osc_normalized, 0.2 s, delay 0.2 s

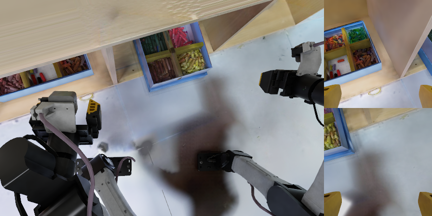R 273 -269 292, 45 2 -89, 2 -100 -1, 73. L 195 273 300, 84 0 -54, -1 -100 -1, 74. Camera 137 154 784, 10 -18 -98, -2 -98 18

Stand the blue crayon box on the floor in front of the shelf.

[0.075, 0.065, -0.086, 0.010, -0.040, 0.045, 0.35, 0.070, -0.166, -0.086, -0.007, 0.044, 0.041, 0.36]
